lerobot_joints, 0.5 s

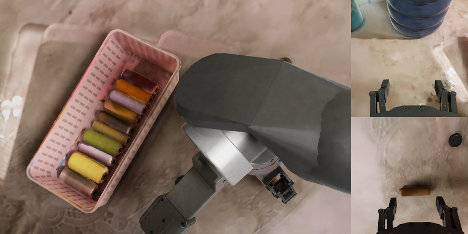R joints 102 39 -127 -124 6 26 56, 265 -136 45, 0 0 -100, 59 81 0, 64. L joints 75 33 -82 -125 -52 33 -53, 257 438 240, 74 -30 -60, -36 -93 1, 72. Camera 187 -178 692, 18 24 -95, 20 -96 -20
{"right_j1.pos": 101.8, "right_j2.pos": 38.6, "right_j3.pos": -127.2, "right_j4.pos": -123.9, "right_j5.pos": 5.6, "right_j6.pos": 26.0, "right_j7.pos": 56.3, "right_grip.pos": 88, "left_j1.pos": 74.6, "left_j2.pos": 33.0, "left_j3.pos": -81.7, "left_j4.pos": -125.1, "left_j5.pos": -52.3, "left_j6.pos": 33.5, "left_j7.pos": -52.9, "left_grip.pos": 100}

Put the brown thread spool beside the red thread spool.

{"right_j1.pos": 98.1, "right_j2.pos": 37.9, "right_j3.pos": -127.7, "right_j4.pos": -122.1, "right_j5.pos": 2.7, "right_j6.pos": 25.9, "right_j7.pos": 55.0, "right_grip.pos": 89, "left_j1.pos": 74.6, "left_j2.pos": 33.0, "left_j3.pos": -81.7, "left_j4.pos": -125.1, "left_j5.pos": -52.3, "left_j6.pos": 33.5, "left_j7.pos": -52.9, "left_grip.pos": 100}
